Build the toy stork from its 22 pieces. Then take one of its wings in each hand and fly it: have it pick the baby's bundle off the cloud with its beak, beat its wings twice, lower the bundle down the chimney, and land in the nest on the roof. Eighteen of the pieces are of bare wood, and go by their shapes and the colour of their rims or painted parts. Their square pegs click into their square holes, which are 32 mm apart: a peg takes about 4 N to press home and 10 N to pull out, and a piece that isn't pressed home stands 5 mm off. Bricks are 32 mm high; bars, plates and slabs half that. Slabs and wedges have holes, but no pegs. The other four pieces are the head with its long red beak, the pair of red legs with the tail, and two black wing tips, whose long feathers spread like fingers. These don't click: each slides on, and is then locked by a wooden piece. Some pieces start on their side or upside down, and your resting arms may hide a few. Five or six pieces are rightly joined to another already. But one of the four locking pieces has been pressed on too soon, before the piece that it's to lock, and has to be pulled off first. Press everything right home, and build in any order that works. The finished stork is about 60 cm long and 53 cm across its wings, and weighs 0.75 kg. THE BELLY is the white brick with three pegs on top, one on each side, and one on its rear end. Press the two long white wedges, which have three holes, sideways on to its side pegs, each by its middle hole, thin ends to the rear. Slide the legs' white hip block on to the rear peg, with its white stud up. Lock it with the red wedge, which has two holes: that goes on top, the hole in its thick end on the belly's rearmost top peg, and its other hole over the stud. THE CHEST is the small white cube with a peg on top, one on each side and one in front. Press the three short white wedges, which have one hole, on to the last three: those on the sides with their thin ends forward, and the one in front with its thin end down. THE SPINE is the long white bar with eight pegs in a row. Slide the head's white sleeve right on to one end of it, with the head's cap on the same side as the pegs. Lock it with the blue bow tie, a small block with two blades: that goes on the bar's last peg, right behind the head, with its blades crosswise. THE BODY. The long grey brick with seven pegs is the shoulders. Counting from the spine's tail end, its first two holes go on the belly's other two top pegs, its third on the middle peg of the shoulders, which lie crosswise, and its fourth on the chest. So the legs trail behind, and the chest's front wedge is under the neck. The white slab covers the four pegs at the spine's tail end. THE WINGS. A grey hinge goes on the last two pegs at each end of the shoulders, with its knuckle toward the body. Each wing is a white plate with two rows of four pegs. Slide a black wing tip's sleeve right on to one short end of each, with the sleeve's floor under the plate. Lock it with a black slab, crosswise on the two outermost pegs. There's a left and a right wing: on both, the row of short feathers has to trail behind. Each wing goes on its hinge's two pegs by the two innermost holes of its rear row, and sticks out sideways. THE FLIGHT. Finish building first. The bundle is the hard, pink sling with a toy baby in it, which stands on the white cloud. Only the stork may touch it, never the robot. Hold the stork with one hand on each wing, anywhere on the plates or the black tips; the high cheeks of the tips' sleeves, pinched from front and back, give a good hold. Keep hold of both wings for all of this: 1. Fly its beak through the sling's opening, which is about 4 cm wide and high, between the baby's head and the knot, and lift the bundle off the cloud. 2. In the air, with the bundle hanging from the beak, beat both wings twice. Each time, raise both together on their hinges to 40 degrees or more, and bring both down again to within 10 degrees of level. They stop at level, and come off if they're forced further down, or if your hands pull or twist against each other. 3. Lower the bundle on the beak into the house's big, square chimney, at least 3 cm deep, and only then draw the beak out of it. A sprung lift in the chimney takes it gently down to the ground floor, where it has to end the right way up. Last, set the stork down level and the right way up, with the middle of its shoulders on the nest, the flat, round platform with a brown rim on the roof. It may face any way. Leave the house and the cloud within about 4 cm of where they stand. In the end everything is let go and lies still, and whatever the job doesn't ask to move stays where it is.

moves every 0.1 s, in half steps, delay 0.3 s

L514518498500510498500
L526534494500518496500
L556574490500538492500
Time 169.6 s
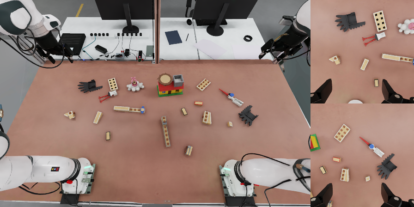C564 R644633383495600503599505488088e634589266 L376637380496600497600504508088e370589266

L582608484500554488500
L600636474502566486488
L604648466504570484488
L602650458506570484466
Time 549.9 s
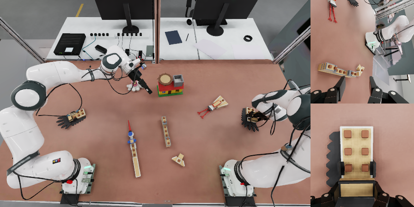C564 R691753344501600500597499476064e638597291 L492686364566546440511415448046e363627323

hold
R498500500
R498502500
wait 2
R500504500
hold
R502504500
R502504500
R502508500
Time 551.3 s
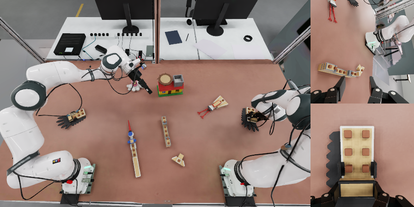C564 R690754344501600500597499476064e638598292 L492686364566546440511415448046e363627323

hold
hold
R498516492496500500490
R496532482492500498490
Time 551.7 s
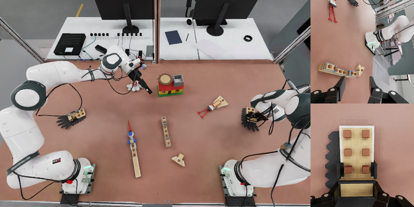C564 R690755344501600500597499475064e638598293 L492686364566546440511415448046e363627323

R494542474490500498490
R492548466486498498490
R492544466486498500490
R492540466488498500490
R492540466488498500490
R492540466488498500490
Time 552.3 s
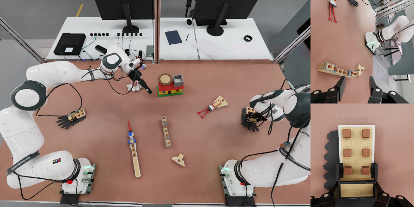C564 R690756343501600499597499475064e638599294 L492686364566546440511415448046e363627323

R492540466486500500490
R496522482492500500490
R500504498498500500490
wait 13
R500504498498500500519
R500504498498500500519
R500504498498500500519
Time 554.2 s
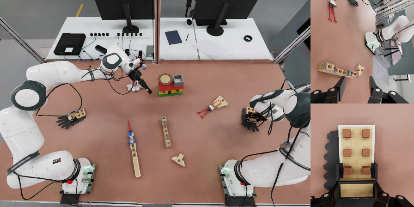C564 R690756343501600499597499476064e639599294 L492686364566546440511415448046e363627323

R500504500498500500513
hold
hold
R500496500
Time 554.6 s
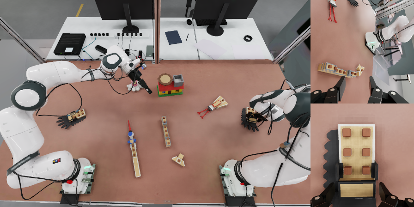C564 R690757343501600499597499476082e638599294 L492686364566546440511415448046e363627323

R498496500
R498496498
R498496498
R498496498
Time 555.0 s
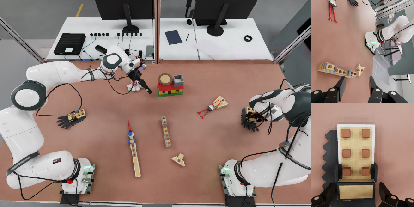C564 R691757343501600498597498476083e638600295 L492686364566546440511415448046e363627323

R498482500
R496466502502500500500
R494436502
R488410500
R448396510504498504500
R410396516504496506500
R358412528504490506500
R322430534504488506500
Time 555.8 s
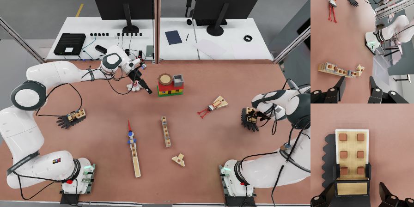C564 R693750345504600498597496476083e638597290 L492686364566546440511415448046e363627323

R302450538504486506500
R298466538502486504500
R300476528502488502500
R306482520500488500500
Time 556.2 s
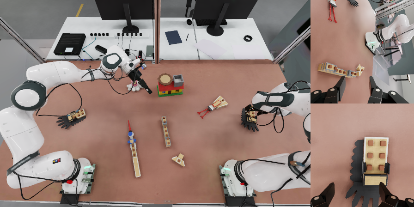C564 R676738351502600499598498479083e639591275 L492686364566546440511415448046e363627323

R308486506500488498491
R310486494500488498491
R312486480500490498476
R312486470500490500485
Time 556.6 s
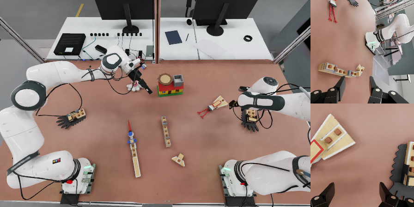C564 R646734358500600500599500485082e636589270 L492686364566546440511415448046e363627323

R316486456500490500479
R318486444500492500493
R322486430500492500493
R324488420500492500500
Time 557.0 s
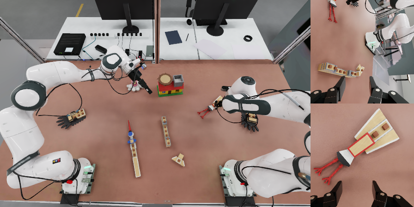C564 R617733357500600500600500490058e631589270 L492686364566546440511415448046e363627323

R330488406500492500500
R336490398500492500500
R344492384500494502500
R350492376500494502500
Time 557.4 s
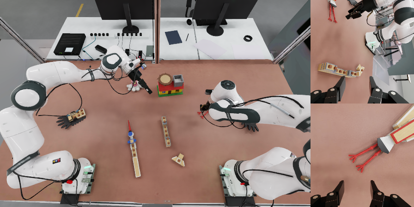C564 R593732350501600500600499494051e627589268 L492686364566546440511415448046e363627323

R360494364498492502500
R366494354498492502500
R378496344498492502500
R386498338498492502500
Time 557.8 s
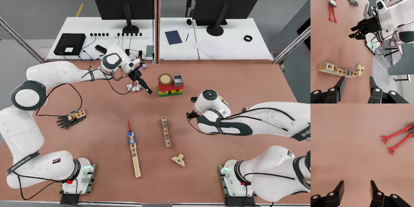C564 R565732334501600501600499500051e623589265 L492686364566546440511415448046e363627323

R394502336498490502500
R398506336498490502500
R384510354498490500500
R364516374498490500500
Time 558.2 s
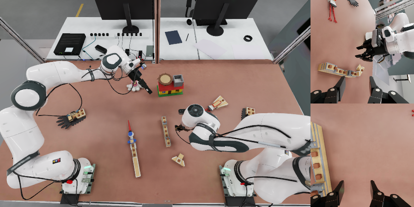C564 R545732312501600501600499505051e619589262 L492686364566546440511415448046e363627323

R340522398498490500500
R324532416498490498500
R314542428498490496500
R310548436498488496500e348574552
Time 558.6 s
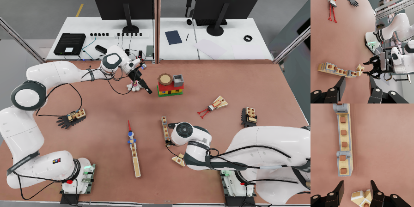C564 R528731291499600502599501512051e614590259 L492686364566546440511415448046e363627323

R308552440500488494500e346588550
R308554442502488494500
R310560446502490496500
R312564446502490496500
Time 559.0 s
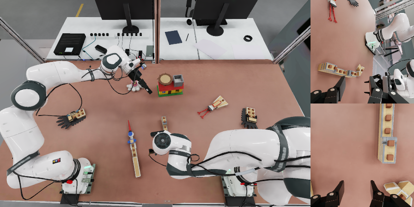C564 R506733280498600500599502517051e600595262 L492686364566546440511415448046e363627323

R344560452502492496500
R374554458504492496500
R420540474504496498500
R456526488506498498500
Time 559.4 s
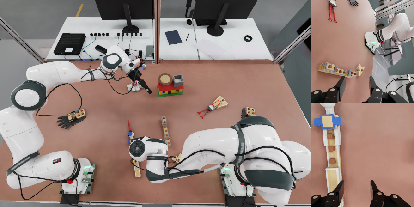C564 R477739271498600499597502523051e580609267 L492686364566546440511415448046e363627323

R480514496506498498500
R494508500508498498500
R498506498508498498500
R500508496508498498500
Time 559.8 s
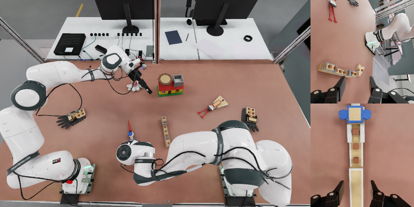C564 R464744267499600498597502525051e570619268 L492686364566546440511415448046e363627323

R500508494
R498508494
R498506498
R496506502
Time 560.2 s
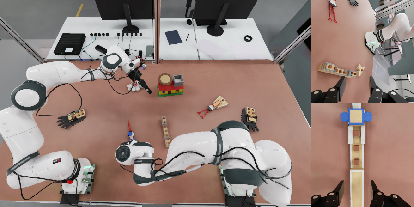C564 R464744267499600500597501526051e569620268 L492686364566546440511415448046e363627323

R498502504
R498500504
hold
hold
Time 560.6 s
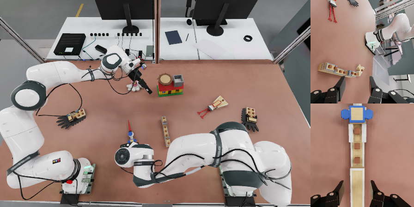C564 R464745266500600501597500526051e569620267 L492686364566546440511415448046e363627323

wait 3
R500518498
R500538498
R500554498
R496566498
R490560500
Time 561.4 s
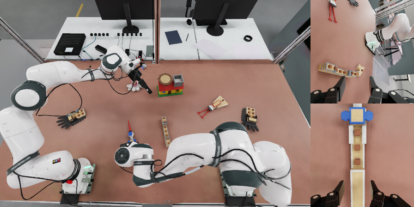C564 R464746267500600501597500526051e568621267 L492686364566546440511415448046e363627323

R488550500
R486530502
R486512502
R488502502
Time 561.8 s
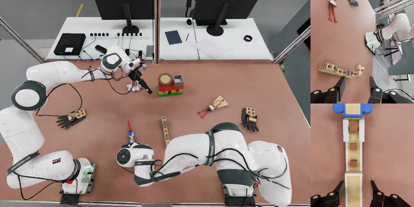C564 R465754267502600501596498526051e566624267 L492686364566546440511415448046e363627323

R488498500
R490498500
R492500500
R494502500
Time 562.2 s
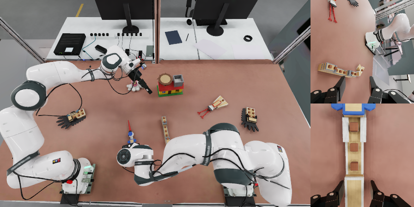C564 R465757267502600501596498526051e565626268 L492686364566546440511415448046e363627323

R498502502
hold
hold
R504502500
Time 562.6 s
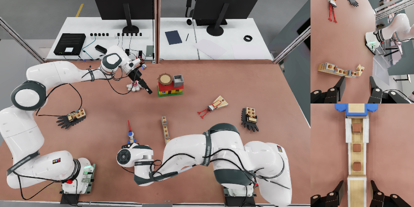C564 R463756267500600501597500526051e564626267 L492686364566546440511415448046e363627323

R504502498
R504500498
R504500498
hold
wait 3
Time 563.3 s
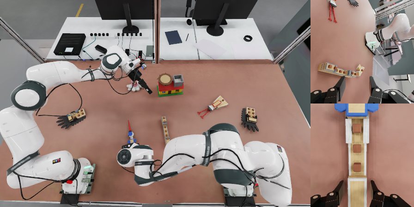C564 R463757267500600501597500526051e564626267 L492686364566546440511415448046e363627323

R502496500500500500460
R502496500500500500460
R502496500500500500460
R502496500500500500466
R502498500500500500468
R502498500500500500468
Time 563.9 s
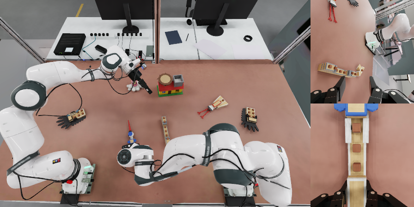C564 R464757267500600501597500526033e564626267 L492686364566546440512415448046e363627323

R502498500500500500468
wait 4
R498486502
R498472502
R506440502500502500490
R518410500500506500490
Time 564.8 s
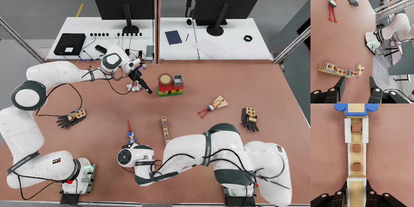C564 R464757267500600501597500526032e565626267 L492686364566546440512415448046e363627323

R562388498500516498490
R602376496498528496490
R650384492496540496490
R682396490492548496490
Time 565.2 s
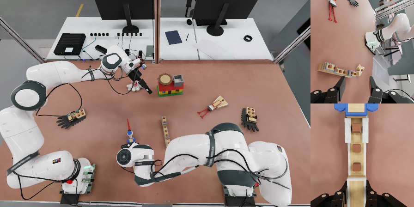C564 R463750268498600503597502525032e568622266 L492686364566546440512415448046e363627323

R704418488492552496490
R710434488492556500490
R710456486492558502490
R706470486492558504490
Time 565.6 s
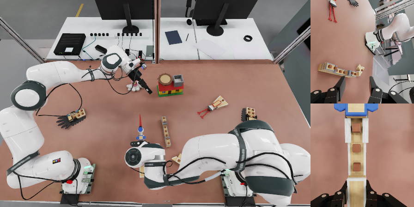C564 R481734268500600504600500506032e583606263 L492686364566546440512415448046e363627323

R700494488494558504490
R694510490494558504490
R660534492496550504490
R628550494496542506490
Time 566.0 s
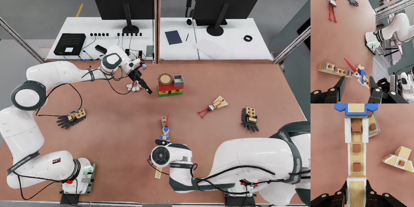C564 R511729267502600503597499477032e605593257 L492686364566546440512415448046e363627323

R572558496496528506490
R530560496496516504490
R498548496494510504490
R480540498494506502490
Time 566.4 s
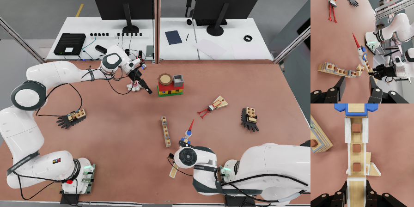C564 R537736266502600503589500455032e620588252 L492686364566546440512415448046e363627323

R474528498496504502490
R474516498
R474508500
R472500502
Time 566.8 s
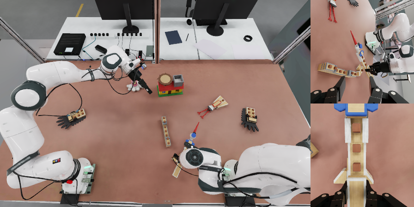C564 R542743266500600502587501451032e618589253 L492686364566546440512415448046e363627323

R472498502
R472498502
R476500502
R482502500
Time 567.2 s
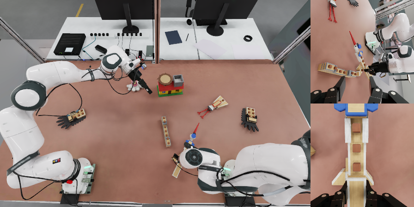C564 R542744266500600501587500450032e616589254 L492686364566546440512415448046e363627323

R490504500
R498504498
hold
R504498498
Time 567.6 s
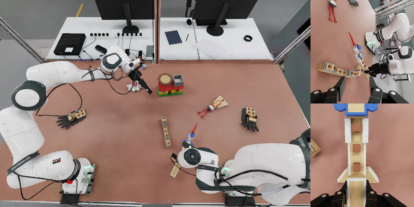C564 R539744266499600501587501450032e615589254 L492686364566546440512415448046e363627323

R504496498
R504496500
R504496500
R504496500
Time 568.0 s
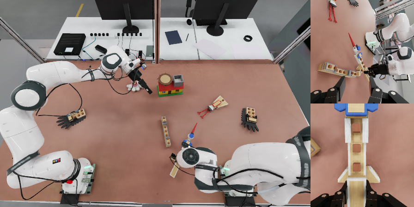C564 R538745266500600501587500450032e613590255 L492686364566546440512415448046e363627323

R504496500
R504496500
R504496500
R504502500498500498490
R504506500
R502508500
R500508500
R500508500
R500508500
R500508500
R500510500
R500508500
R498508500
R496506502
R494502502
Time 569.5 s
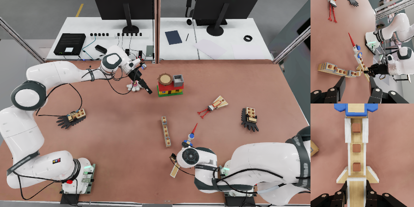C564 R539745266501600500586500450032e613590255 L492686364566546440512415448046e363627323

R492500504
R492500504
R496500502
hold
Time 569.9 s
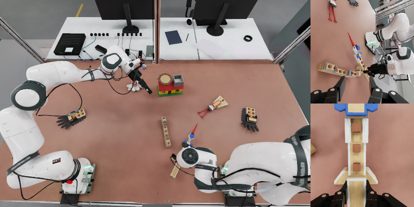C564 R539746266502600500587499450032e612590256 L492686364566546440512415448046e363627323

hold
hold
R500502500
hold
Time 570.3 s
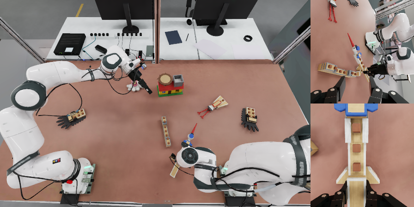C564 R539746266501600500587499450032e611590256 L492686364566546440512415448046e363627323

hold
R502502500
R502502500
R500502500
R500504500
R500504500
R500508500
R502512500
R502512500
R502512500
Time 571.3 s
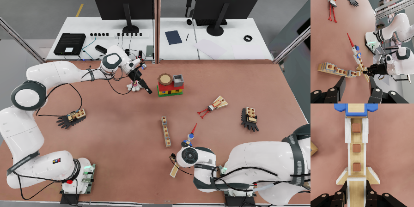C564 R538747266501600500587499450032e611590256 L492686364566546440512415448046e363627323

R502512500
R502512500
R502512500
R502512500
R502512500
R502512500
R502512500
R502512500
R502512500
R502512500
R502512500
R502490498
R502466498
R502466498
R502466498
R506474498
R508484496
R506488496
R508496494
R508500494
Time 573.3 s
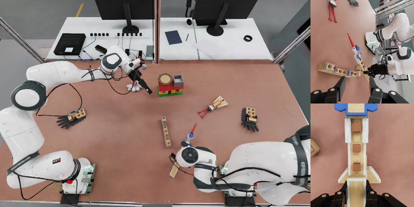C564 R538745266500600500587500450032e612590256 L492686364566546440512415448046e363627323

R508500494
R508500494
R508500494
R508500494
R508500494
R506498496
R504498496
R502496498
R500496498
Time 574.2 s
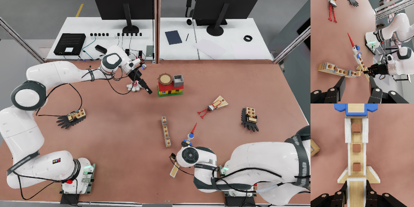C564 R538745266500600500587499450032e612590256 L492686364566546440512415448046e363627323

R500496500
R500496500
R500496500
R500496500
R500496500
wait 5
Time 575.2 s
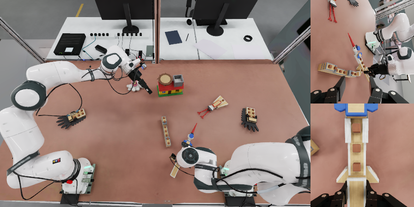C564 R539745266501600500587499451032e612590255 L492686364566546440512415448046e363627323

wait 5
R498504500498500500490
R498506500
R498508502
R498508502
R498508502
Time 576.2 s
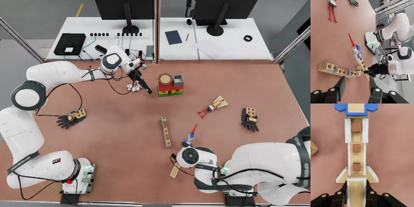C564 R539745266501600500586499450032e613590255 L492686364566546440512415448046e363627323

R498510502
R498510502
R498510502
R498510502
R496510502
R496508502
R496506502
R496504502
R496500502
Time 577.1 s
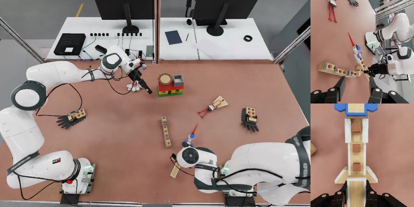C564 R539746265501600499586499450032e612590255 L492686364566546440512415448046e363627323

R496498502
R496498502
R496498502
R496498500
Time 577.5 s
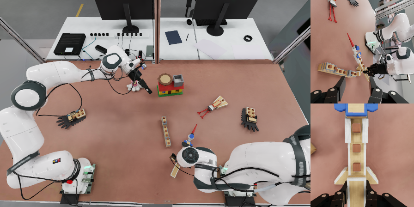C564 R539747266501600499587499450032e611590256 L492686364566546440512415448046e363627323

R498500500
hold
hold
R500504500
hold
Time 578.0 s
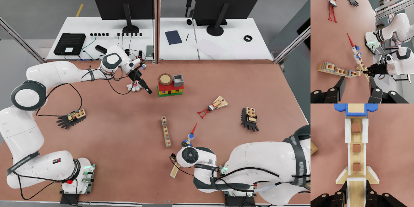C564 R539746266501600499587499450032e611590256 L492686364566546440512415448046e363627323

R500504500
R500504500
R500504500
R500508502
R500512502
R500512502
R500508502
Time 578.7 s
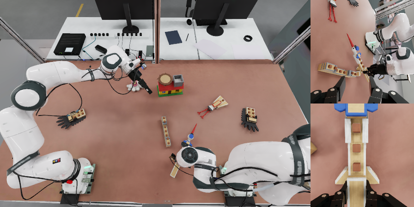C564 R539747266501600499587498450032e610591256 L492686364566546440512415448046e363627323

R500504502
hold
hold
R506512500502498498490
